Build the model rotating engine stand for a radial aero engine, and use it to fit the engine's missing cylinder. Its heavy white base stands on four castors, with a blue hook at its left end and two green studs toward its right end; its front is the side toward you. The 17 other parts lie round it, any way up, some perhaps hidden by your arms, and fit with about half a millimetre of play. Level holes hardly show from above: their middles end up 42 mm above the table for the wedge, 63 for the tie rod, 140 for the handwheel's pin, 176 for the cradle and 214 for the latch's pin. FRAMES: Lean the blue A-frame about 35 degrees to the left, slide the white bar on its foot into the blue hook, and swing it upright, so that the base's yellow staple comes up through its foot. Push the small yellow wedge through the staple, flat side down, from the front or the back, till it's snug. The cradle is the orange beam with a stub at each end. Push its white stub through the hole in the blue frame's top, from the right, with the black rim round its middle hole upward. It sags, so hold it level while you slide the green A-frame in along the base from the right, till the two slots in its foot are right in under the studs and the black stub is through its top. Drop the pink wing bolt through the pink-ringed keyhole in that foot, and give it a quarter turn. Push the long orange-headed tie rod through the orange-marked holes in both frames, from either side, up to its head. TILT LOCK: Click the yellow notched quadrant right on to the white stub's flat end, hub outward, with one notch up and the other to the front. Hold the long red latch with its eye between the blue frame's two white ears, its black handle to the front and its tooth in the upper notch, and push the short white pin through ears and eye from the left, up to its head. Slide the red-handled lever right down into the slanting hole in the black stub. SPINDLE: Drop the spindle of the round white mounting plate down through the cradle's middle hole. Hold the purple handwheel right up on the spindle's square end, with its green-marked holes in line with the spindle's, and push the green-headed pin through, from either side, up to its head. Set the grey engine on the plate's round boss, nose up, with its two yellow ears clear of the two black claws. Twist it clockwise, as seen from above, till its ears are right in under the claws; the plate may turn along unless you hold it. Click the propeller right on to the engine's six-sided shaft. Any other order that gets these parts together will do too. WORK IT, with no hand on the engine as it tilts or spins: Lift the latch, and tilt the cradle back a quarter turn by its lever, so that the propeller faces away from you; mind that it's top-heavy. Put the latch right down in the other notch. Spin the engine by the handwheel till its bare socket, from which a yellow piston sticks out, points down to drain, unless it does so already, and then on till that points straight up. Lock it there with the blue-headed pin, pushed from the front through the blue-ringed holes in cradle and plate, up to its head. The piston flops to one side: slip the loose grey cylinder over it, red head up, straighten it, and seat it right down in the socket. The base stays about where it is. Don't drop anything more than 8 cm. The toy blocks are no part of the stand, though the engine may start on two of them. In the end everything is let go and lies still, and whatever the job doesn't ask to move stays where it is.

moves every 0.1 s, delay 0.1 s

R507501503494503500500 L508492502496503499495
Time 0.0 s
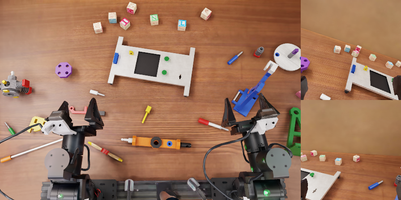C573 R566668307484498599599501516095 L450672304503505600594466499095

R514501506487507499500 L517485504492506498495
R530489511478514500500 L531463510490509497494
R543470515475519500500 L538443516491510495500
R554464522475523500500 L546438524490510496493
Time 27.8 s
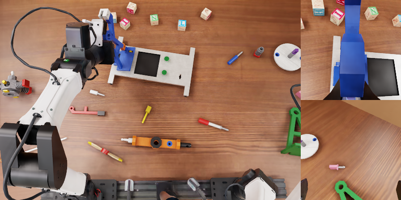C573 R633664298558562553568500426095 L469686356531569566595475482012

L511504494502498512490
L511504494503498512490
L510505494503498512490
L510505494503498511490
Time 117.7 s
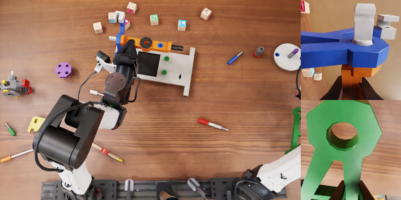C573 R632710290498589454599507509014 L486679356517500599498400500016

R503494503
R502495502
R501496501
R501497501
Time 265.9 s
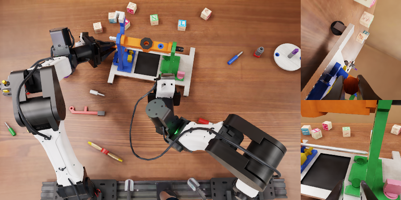C573 R511695334498526597600500502018 L467706368581535547508413549014

L492505503
L493506504
L493505504
L494504505
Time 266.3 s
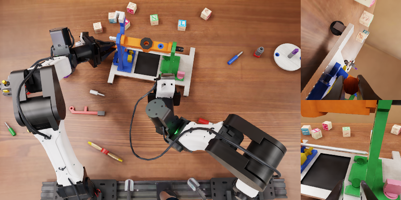C573 R511695334498526597600500502018 L467706368582534547508413549014

L494503506
L494502506
L493501506500497501490
L493499505500497501490
L492499504500497501490
L491498503500497501490
L491497502500497501490
L491497500
L491498500501497501490
L491499499501497501490
L491500498
L491502498
L491503498
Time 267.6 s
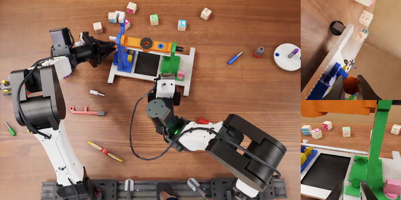C573 R511695334498526597600500502018 L467706368582533547508413548014

L491504499500497501490
L492505501499497501490
L493505502499497501490
L494505502499497501490
L494505502499497501490
L496504502499497501490
L497503501
L498502500
L500501499499498501490
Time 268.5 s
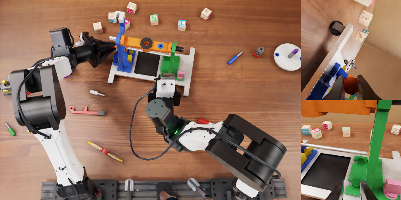C573 R511695334498526597600500502018 L467706368582533547508413548014

L501501499
L502500499
L502500499
L502501499
L502501499
L502501499
L502500499
L502501499
L502500499
L502500499
L502501499
L502500499
L502500499
L502501499
L502500499
L495500500
L490500501499498500490
L489498503
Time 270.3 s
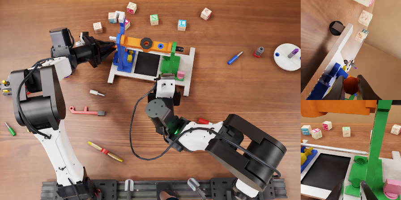C573 R511695334498526597600500502018 L467706368582533547508413548014

L486499504
L483499505
L480499505501498500490
L481500505502497500490
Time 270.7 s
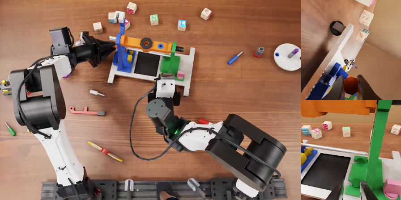C573 R511695334498526597600500502018 L467706368582534545509413549014

L483500504502497499490
L484501504501496500490
L485502504500496502490
L484502504500496502490
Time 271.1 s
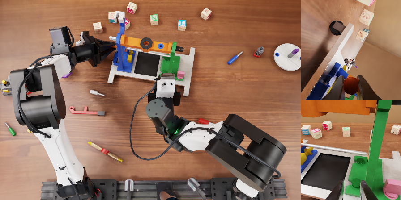C573 R511695334498526597600500502018 L467706368583534545509413549014

L484501504500496501490
L484501505501496501490
L484501505501496501490
L485501504500496501490
L488501504500496501490
L489501503500496501490
L491501503500496501490
L492501503500496501490
L493501502500496501490
L493502502500496501490
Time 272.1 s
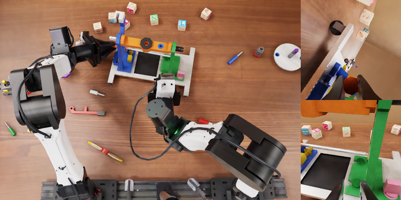C573 R511695334498526597600500502018 L467706368583533545508413549014

L492501502500496501490
L492501503499496502490
L493501502499496502490
L493501503500496502490
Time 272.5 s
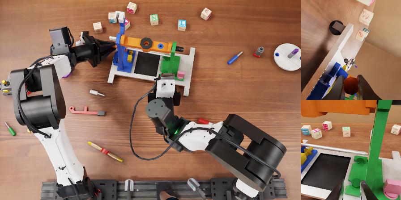C573 R511695334498526597600500502018 L467706368583533545508413548014

L493501503500496502490
L493501502499496502490
L493501502499496502490
L493501503499496502490
L493501503500496502490
L493501503500496502490
L493501502499496502490
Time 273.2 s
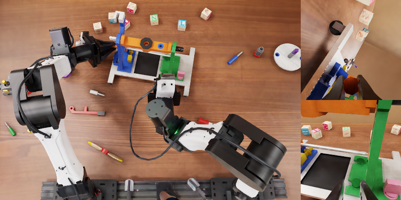C573 R511695334498526597600500502018 L467706368583533546508413548014

L493501502499497502490
L493501503499496502490
L491501502499497502490
L490500501499497501490
L490500501500497501490
L490500502500497501490
L490500501499497501490
L490500501499497501490
L490500501500497501490
L490500502500497501490
L490500501499497501490
L490500501499497501490
L490500502500497501490
L490500502500497501490
L490500501499497501490
L490500501499497501490
L491500502500497501490
L491499502500497501490
L491499501
L491500501
L491500501
L491500501
L491500500
L491500501
L491500501
L491500501
L491500501
L491500501
L491500501
L491500501
L491500501
L491500501
L492500500
L493499499500498501490
L495500499
L497500499
L498500499
L499500498
L501500498
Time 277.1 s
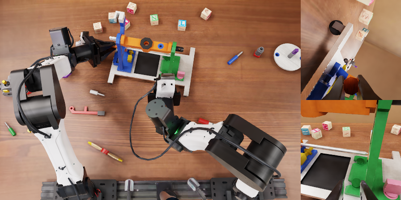C573 R511695334498526597600500502018 L467706368583532546508413548014

L502500497
L504500497
L505500497
L506500497498499501490
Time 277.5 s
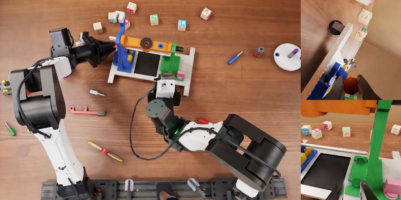C573 R511695334498526597600500502018 L467706368583532546507412547014

L507500497
L507500497
L507500497
L507500497
L507500497
L507500497
L506500497
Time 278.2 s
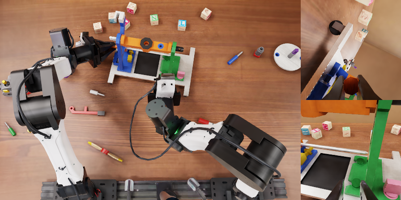C573 R511695334498526597600500502018 L467706368582533547507413548014

L505500498
L504500498
L504500498
L504500498
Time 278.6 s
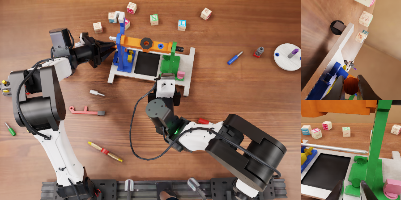C573 R511695334498526597600500502018 L467706368581534548507413549014

L504500498
L504500499
L504500499
L504500499
L504500499
L503500499
L503500499
L503500499
L503500499
L503500499
L497500500500500500490
L492500501
L488500502500498500490
L484499504
